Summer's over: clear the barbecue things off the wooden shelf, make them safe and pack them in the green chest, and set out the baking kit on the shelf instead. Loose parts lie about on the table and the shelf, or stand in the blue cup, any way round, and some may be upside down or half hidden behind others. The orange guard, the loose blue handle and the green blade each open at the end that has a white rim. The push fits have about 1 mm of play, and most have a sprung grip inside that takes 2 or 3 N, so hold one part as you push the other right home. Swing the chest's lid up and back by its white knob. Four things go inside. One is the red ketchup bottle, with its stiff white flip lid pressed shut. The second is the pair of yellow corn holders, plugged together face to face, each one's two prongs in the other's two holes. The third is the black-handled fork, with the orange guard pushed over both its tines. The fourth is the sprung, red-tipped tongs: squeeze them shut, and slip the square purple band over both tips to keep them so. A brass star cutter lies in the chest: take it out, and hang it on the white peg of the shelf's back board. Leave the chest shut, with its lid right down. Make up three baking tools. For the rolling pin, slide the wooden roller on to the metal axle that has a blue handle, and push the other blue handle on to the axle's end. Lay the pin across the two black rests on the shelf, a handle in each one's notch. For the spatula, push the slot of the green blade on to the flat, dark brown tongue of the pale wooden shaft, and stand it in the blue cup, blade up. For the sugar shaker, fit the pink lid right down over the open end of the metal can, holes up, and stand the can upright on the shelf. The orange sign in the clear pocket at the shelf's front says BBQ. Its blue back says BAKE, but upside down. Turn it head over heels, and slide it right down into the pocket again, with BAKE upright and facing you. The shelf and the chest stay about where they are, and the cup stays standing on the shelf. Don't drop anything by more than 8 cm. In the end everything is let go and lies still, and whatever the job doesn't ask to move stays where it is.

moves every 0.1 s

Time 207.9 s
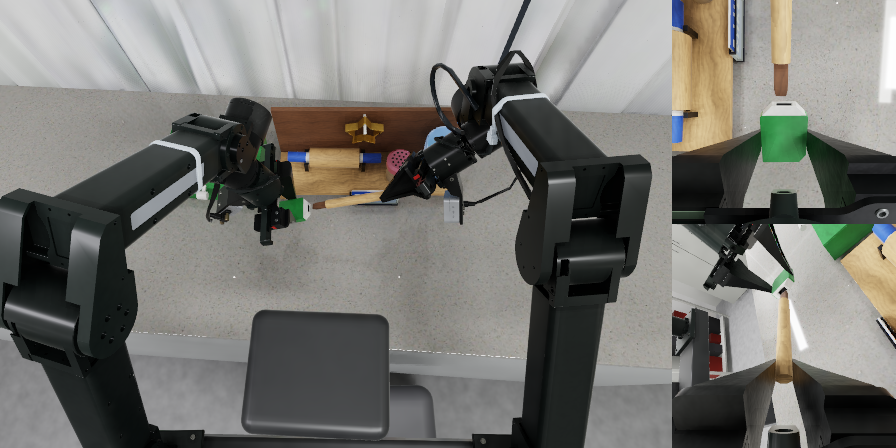C568 R518658327424559473527566570013 L481673327537593503501502400039

L501499501
L502498500
L502498501
L503498501
L504498501
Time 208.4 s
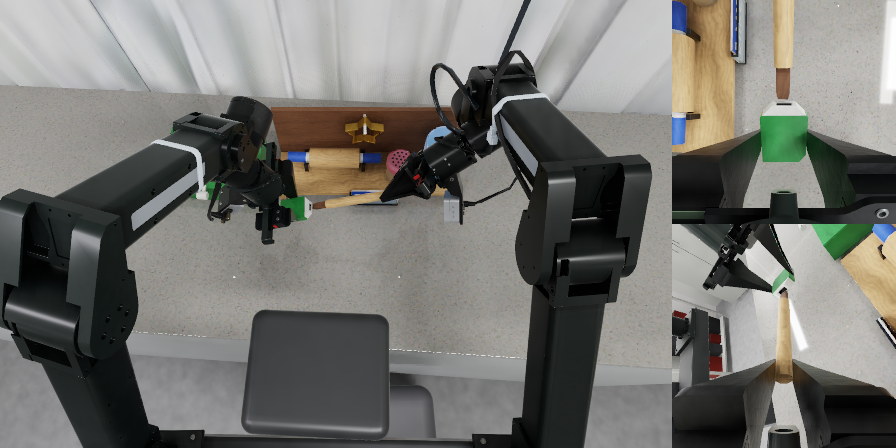C568 R518658327424559473527566570013 L482672328537593503501503400039

L504498500
L504498500
L504498500
L505498500
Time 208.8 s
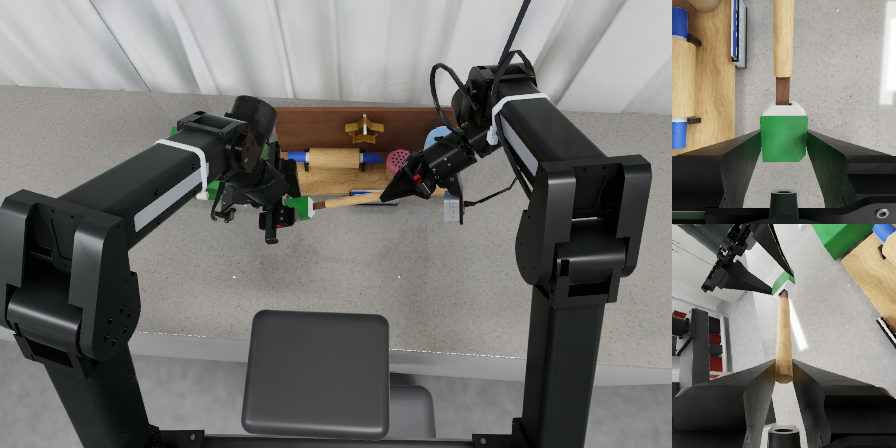C568 R518657327424559473527567570013 L484671327537593503501503400039

L505498500
L505498500
L504499500
L504499500
